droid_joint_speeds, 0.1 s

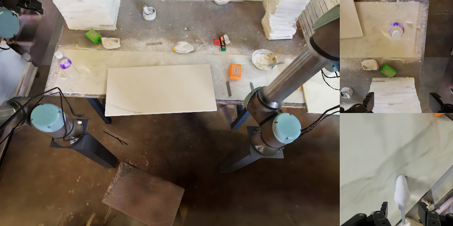R joints 31 -76 124 -162 -91 1, 405 -920 95, 21 -36 -91, 87 50 0, 53. L joints 72 -127 112 -103 -81 -16, 372 561 424, 48 0 -88, 0 100 0, 88. Camera -311 -25 1015, 41 1 -91, 4 -100 1

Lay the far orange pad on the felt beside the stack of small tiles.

[0.00, -0.11, -0.06, 0.16, 0.00, 0.00, 0.38, 0.00, 0.00, 0.00, 0.00, 0.00, 0.00, 0.00]
